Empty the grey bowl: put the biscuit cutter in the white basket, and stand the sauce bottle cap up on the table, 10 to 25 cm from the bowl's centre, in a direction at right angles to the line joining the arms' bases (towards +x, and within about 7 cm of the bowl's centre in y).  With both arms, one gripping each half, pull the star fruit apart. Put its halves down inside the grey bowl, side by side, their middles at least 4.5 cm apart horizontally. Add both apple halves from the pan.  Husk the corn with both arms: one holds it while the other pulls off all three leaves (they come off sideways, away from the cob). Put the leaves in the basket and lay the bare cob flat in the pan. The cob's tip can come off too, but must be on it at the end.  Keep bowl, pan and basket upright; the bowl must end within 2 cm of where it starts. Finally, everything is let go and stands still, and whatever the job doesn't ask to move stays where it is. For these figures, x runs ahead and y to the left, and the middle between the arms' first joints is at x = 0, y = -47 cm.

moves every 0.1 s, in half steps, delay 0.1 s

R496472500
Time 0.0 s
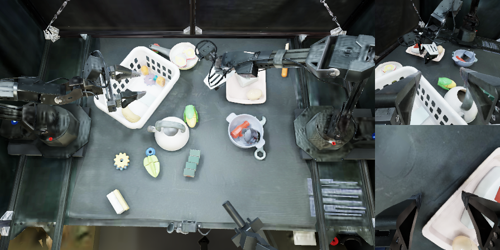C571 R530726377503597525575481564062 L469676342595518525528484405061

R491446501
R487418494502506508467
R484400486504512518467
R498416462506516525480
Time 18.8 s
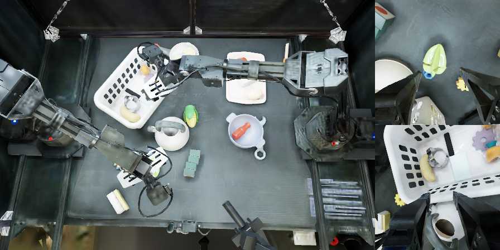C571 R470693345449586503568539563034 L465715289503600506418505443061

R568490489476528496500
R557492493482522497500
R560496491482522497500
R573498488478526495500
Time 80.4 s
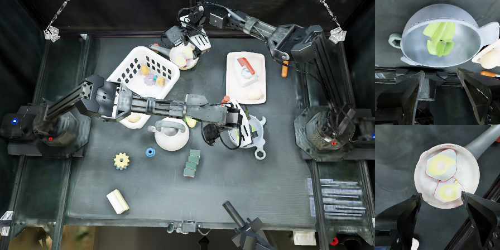C571 R500717400481598493451497587060 L557711325552584514470503595051

R482498502
R485492498
R488490496
R490486495
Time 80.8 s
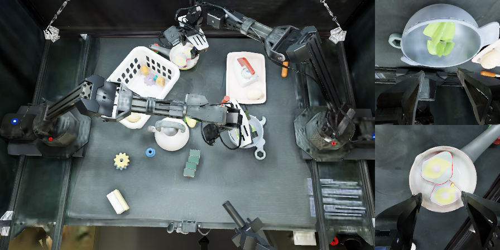C571 R498718401481598493451497587060 L557711325552584514470503595051

R491490494
R491488494
R493490493
R495492496
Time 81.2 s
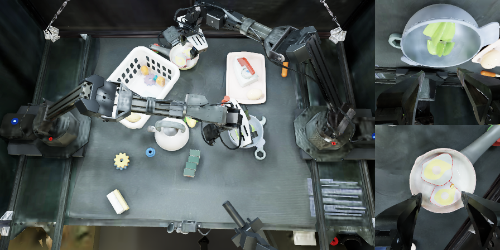C571 R498718400481598493451496587060 L557711325552584514470503595051

R498492501
R499492503
R499492503
R500492500
R501492502
R500494500
R501494502
R501496502
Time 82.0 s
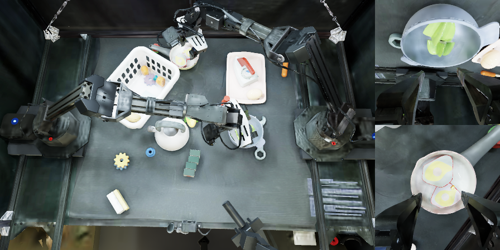C571 R497718400481598493451496587060 L557711325552584514470503595051

R500496500
hold
hold
hold
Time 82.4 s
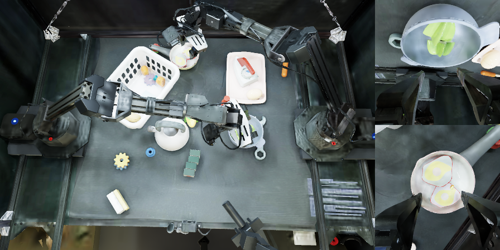C571 R497717400481598494451496587060 L557711325552584514470503595051

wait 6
R499504498504494495500
R500510496506486491500
R496522493506484491500
R489538490505486492500
R488554488501492494500
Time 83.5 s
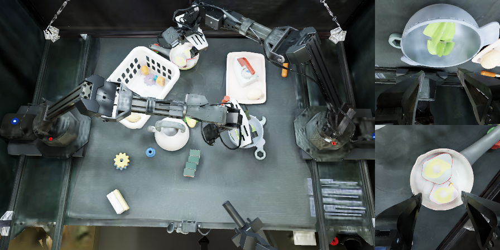C571 R497716400484599497446494584060 L557711325552584514470503595051

R489560493500494496500
R494546494
R495546491
R490544487
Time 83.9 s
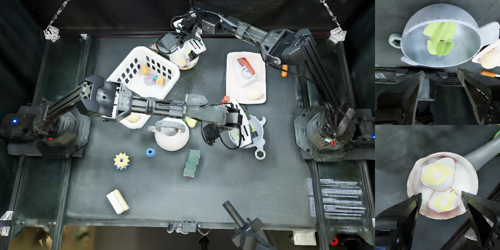C571 R496721400485599497444494583060 L557711325552584514470503595051

R491542489
R488534484
R488526484
R488522484
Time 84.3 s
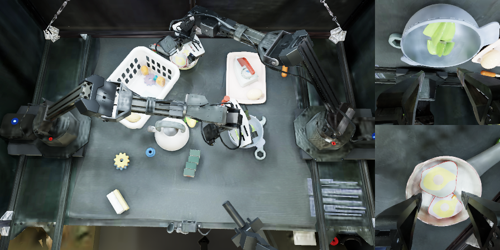C571 R495724399485599497444494582060 L557711325552584514470503595051

R487522482
R487524482
R487524482
R488522484
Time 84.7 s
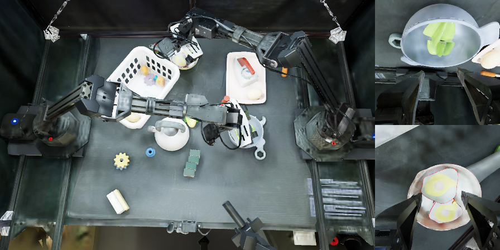C571 R493724398485599497443493582060 L557711325552584514470503595051

R493522488
R496522490
R499522494
R498522492
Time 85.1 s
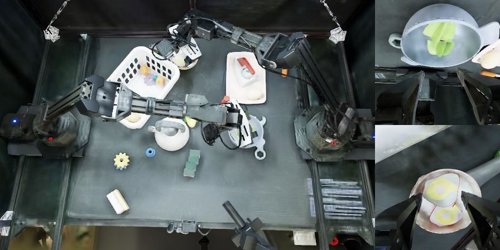C571 R492724397485599497443493582060 L557711325552584514470503595051

R499520494
R499516494
R497510495499500498460
R501506497499500498460
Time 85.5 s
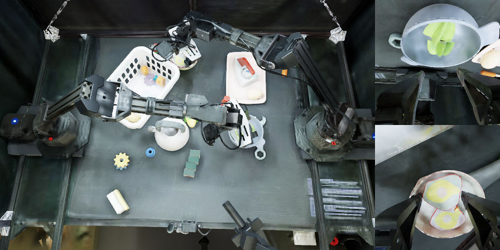C571 R492727396486599497443495582057 L557711325552584514470503595051

R500502500500500500460
R499504498500500500460
R500502500500500500460
hold
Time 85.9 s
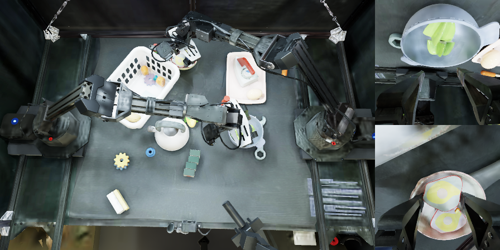C571 R492727396486599496443495582052 L557711325552584514470503595051

hold
hold
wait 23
R503472498 L478496483
R505442497 L457494468
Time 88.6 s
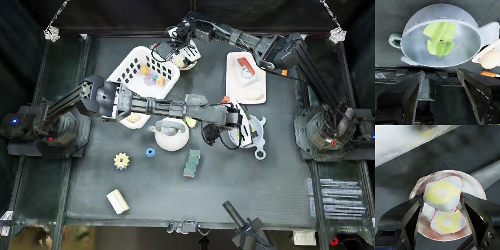C571 R492727396486599496443495582052 L556712325552584514470503595051

R509430492503510501490 L442476456
R509420495508522505490 L436466445
R509428492509524504490 L438466449
R512438481510526505490 L437472454
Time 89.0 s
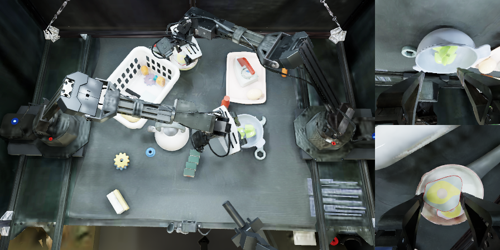C571 R494720395487599498450496586052 L547711318551585514470502595051

R519446474510528505490 L434474454
R518446472510528505490 L435476455
R522448470510528505490 L433478452
R525450468510530505490 L433478452
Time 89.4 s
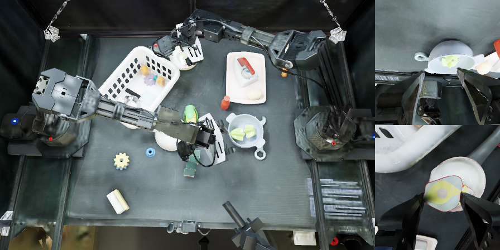C571 R497714390487599505466491593052 L535707310552584514470503595051

R524452471511528507490 L436482457
R527452464512532509490 L443484460
R536454459514536508490 L445484464
R537452454515538509490 L465490477
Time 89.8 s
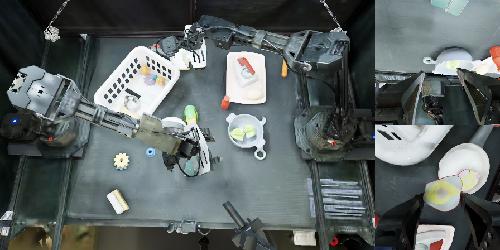C571 R502708384486598513486485598052 L525704303552584514470503595051

R541454452515540512490 L482496490
R541462449515540512490 L493500500
R545466451516540514490 L496500505
R546474448516538514490 L498502504
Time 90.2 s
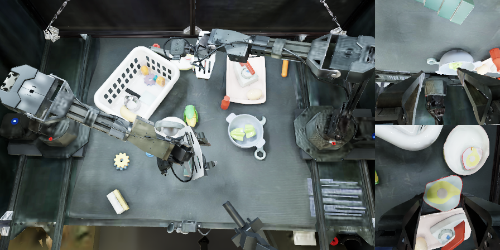C571 R509702376486596524513478597052 L522703300553584514471503596051

R545478447514538515490 L498500504
R546482446515538517490 L499500506
R550488444515536517490
R548492445516534518490
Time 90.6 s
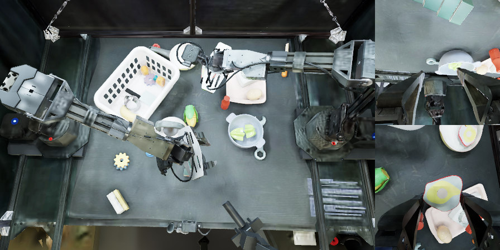C571 R517699367485593534537473589052 L522703300553584514471503596051

R546498448514536519490
R546500448514534519490
R547504450515534517490
R548506449516534518490
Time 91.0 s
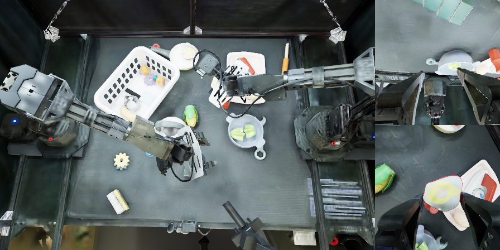C571 R526698356483587546564474573052 L521703300552584514471503596051

R547510447517534520490
R547512447515532521490
R547514447516530523490
R548516449516530523490
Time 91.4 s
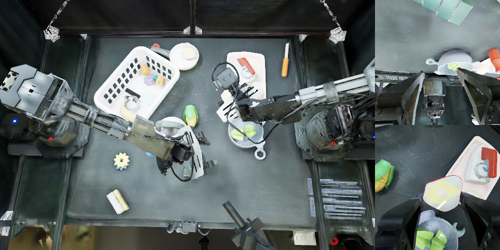C571 R534700345483581556582480554052 L521703301552584514470503595051

R544516454517528520490
R529512471513518513490
R527512479513514510490
R525514483513516510490
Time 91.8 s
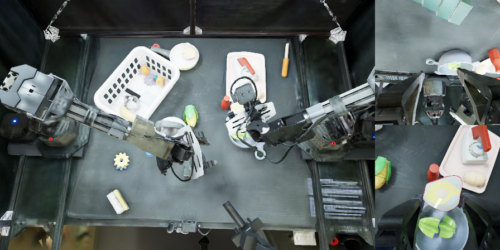C571 R541701337482575563592489538052 L521703301552584514470503595051

R522516479512512509490
R520514483511510507490
R516510492509508504490
R511508495511506503490
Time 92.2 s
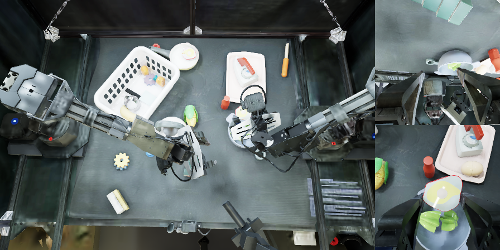C571 R545703333482572567595496530052 L521703301552584514470503595051

R510510496509506504490
R511510495509504504490
R513510494509504504490
R513508494511506503490
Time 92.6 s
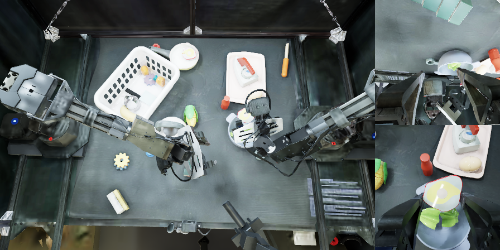C571 R547704331482570569597499526052 L521703301552584514470503595051

R509508499509504499490
R505506504508500498490
R501504506506500499490
R501504506506500499490
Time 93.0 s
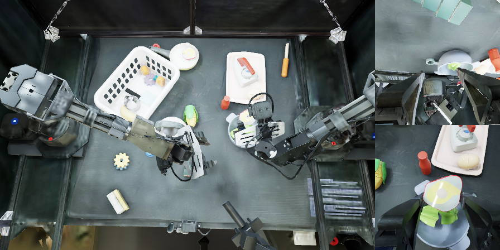C571 R548704330482568571597501524052 L521703301552584514470503595051

R501504506505500497490
R501504506507500496490
R501504506505498497490
hold
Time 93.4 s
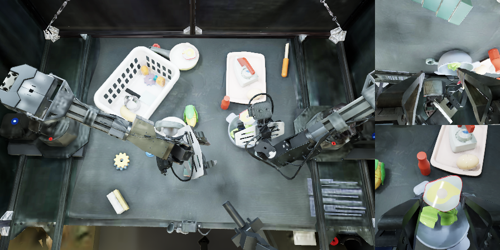C571 R548705330483568572597500523052 L521703301552584514470503595051

hold
hold
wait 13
R521486499 L503502501493492500500
R542474500 L508502505487484498500
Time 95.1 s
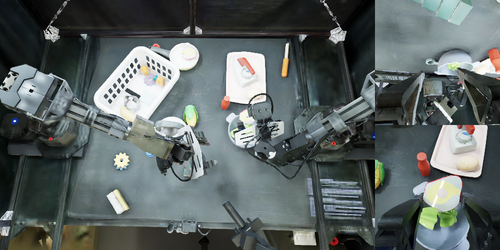C571 R549705331483567572597499524052 L521703301552584514470503595051

R562462497 L511504507483476496500
R571458496 L516502511482472494500
R564462498 L516506507482476494500
R564464498 L516510507483478496500
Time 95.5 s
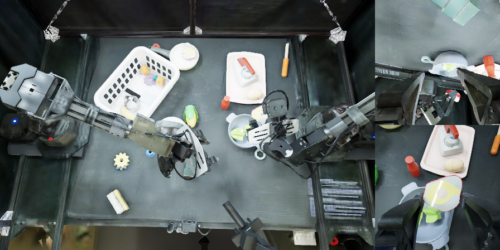C571 R558698330483567572597499524052 L522703302552584513457513589051

R570462499 L516514507482476497500
R564462498 L516512507483476496500
R567462499 L516514507482476497500
R570460499 L517514508481474495500
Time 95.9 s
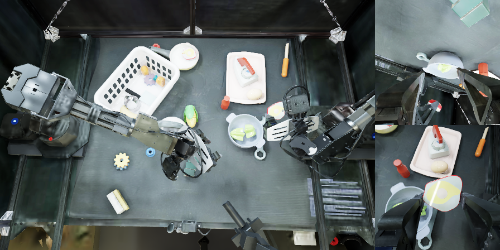C571 R569692330482567572597500524052 L523704304553584512445523580051

R563466499 L516512507483476496500
R556472499 L517512508481474495500
R551474499 L520512509476470496500
R535482500 L521514511474466495500
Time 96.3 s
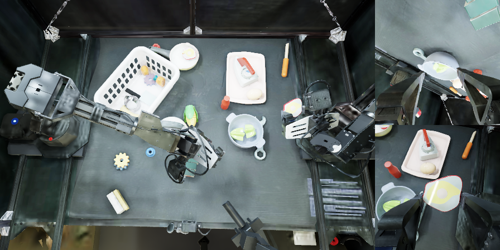C571 R580685330482567572597500525052 L525705306553584511434534567051

R516492499 L522512512474462495500
R504498500 L522514512474464495500
L523512511474464495500
L522512512472464493500
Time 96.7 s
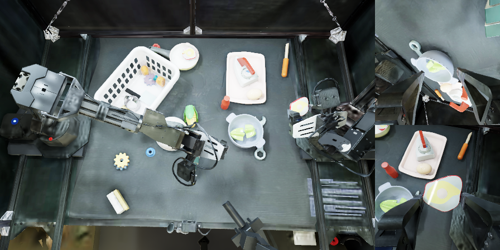C571 R583684330482567572597500525052 L527706308554584509422545544051

L521512511472464493500
L522512510471464494500
L522510510472464496500
L523512511472464496500
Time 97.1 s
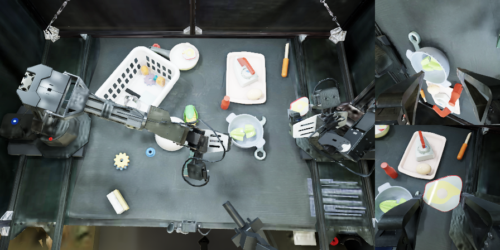C571 R583684330482567572597499524052 L528708310554584508417552521051

L522512510472464496500
L521512511471464494500
L522510512471462494500
L523510511472462493500
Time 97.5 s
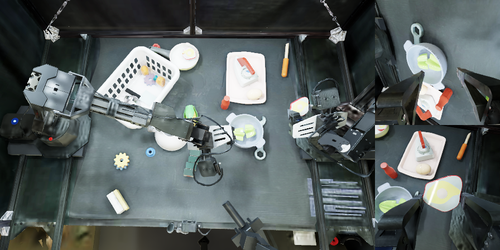C571 R583684330483567573597499524052 L531709312555584505417555489051

L522510510474464495500
L522510510472466496500
L523510511472466496500
L523510514472464496500
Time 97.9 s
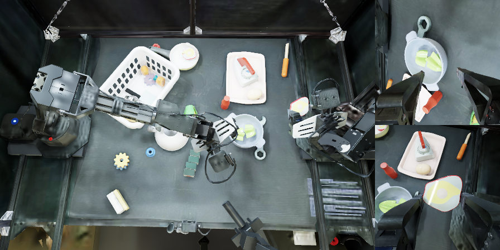C571 R583684330483567573597499524052 L533711313556583504424553462051

L523508511471464494500
L523508511471464494500
L523508511472464496500
L523508511472464496500
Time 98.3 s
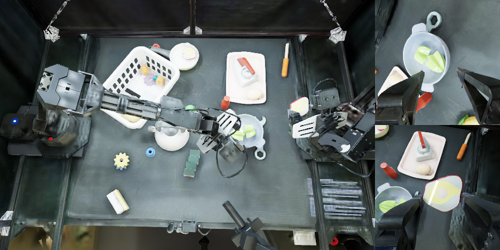C571 R583684330483567573597499524052 L535712315556583503435546440051

L522508512472464496500
L522508512472464496500
L523506511472464496500
L523508511472464496500
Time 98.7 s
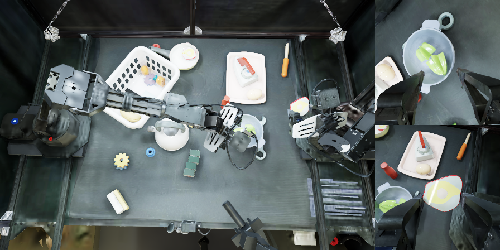C571 R583684330483567573597499524052 L538713316557582501454533418051

L522510512472466496500
L522508512470466497500
L523504514472464496500
L523506514472464496500
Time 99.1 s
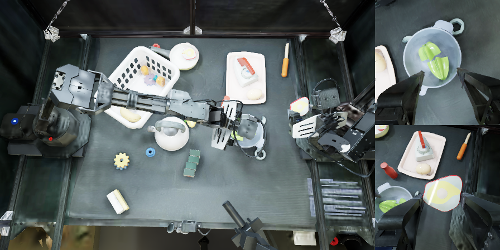C571 R583684330483567573597499524052 L541714317558582499474518405051

L522506512473468498500
L516506507482478497500
L516506507483480499500
L519502507480476498500
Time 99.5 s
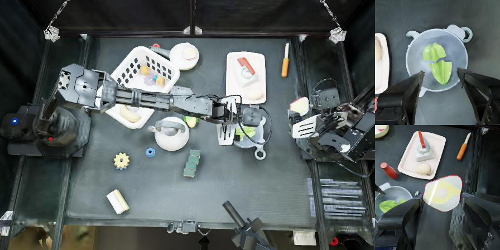C571 R583684330483567573597499524052 L543715319559581498493504400051

L517506508483480499500
L517504508486482497500
L515502509486482497500
L512504504489488497500
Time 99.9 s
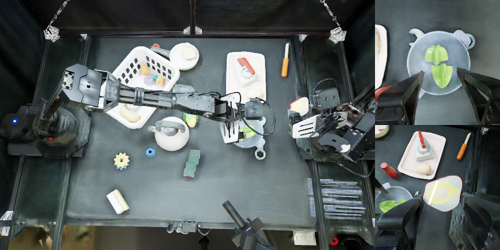C571 R583684330483567573597499524052 L545715319559581498506493400051

L510500501496494498500
L507500500
L509500499
L509500499
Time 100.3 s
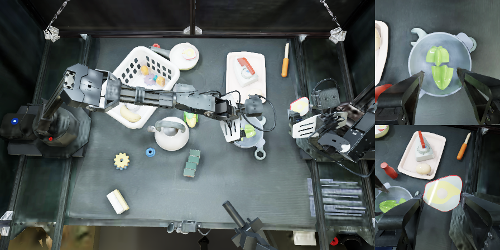C571 R583684330483567573597499524052 L545715320559581498510490401051

L508502498
L506500499
L505498497
hold
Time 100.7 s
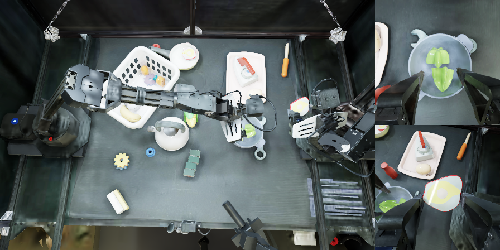C571 R583684330483567573597499524052 L546715320559580498510490401051

hold
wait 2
L507508500501494494500
L515514498505488490500
L521526496509484488500
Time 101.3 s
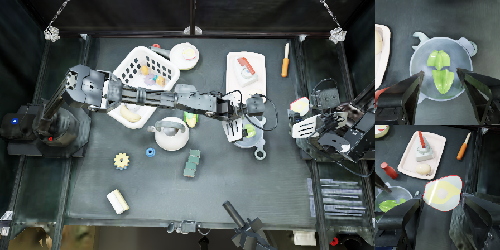C571 R583684330483567573597499524052 L548715321562579500513490401051

L520536495511486491500
L513530494509492495500
L512526497506498499500
L514516503
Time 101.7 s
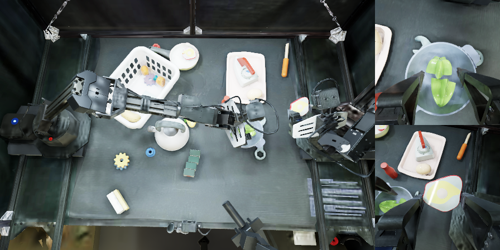C571 R583684330483567573597499524052 L552720320566575509520494402051

L513518502502498499500
L510514501
L510514501
L511510503
